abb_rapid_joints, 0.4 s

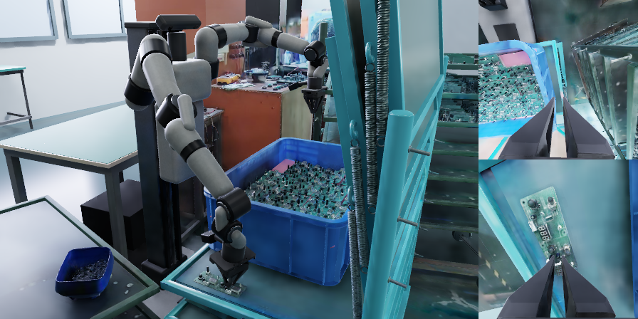R joints -56 24 -80 -29 -67 -60 -12, 414 -299 21, -15 5 -99, 24 97 1, 11. L joints -79 89 -74 -98 -107 -74 19, 278 460 313, 1 4 -100, 6 100 4, 14. Camera 916 -975 666, -54 77 -34, 82 57 0
T_ROB_R: MoveAbsJ [-56.1,24.4,-80.4,-29.5,-67.1,-60.0,-11.8], vmax, fine, tool0;
T_ROB_R: g_MoveTo 11.4;
T_ROB_L: MoveAbsJ [-78.8,88.7,-74.1,-97.6,-106.9,-74.0,18.6], vmax, fine, tool0;
T_ROB_L: g_MoveTo 13.6;

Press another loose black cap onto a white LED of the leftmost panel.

T_ROB_R: MoveAbsJ [-56.1,24.7,-80.6,-29.8,-66.7,-60.0,-11.8], vmax, fine, tool0;
T_ROB_R: g_MoveTo 1.9;
